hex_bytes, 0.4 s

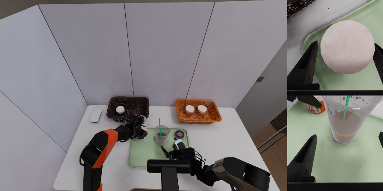R 129 760 355, -46 34 82, 87 0 49, 90. L -31 814 472, 32 81 50, 85 0 -53, 74. Camera 858, -2 71 70, 100 2 0

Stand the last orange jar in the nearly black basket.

80080080080080080012A797808874806885817392
